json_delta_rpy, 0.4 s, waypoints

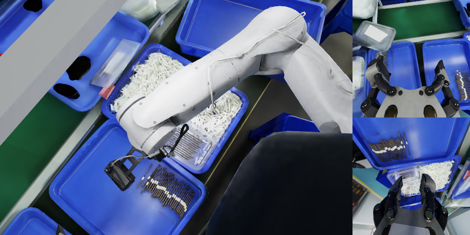R 387 -99 180, 7 -1 -100, 98 -21 7, 46. L 458 240 208, 82 -12 -56, -14 -99 2, 121. Camera 207 43 1021, 19 -28 -94, -83 -56 0

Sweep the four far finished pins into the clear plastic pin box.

{"right": {"position": {"x": -11.6, "y": 43.5, "z": -57.2}, "rotation": {"roll": -4.1, "pitch": 5.1, "yaw": 11.6}, "grip": 0.28}}
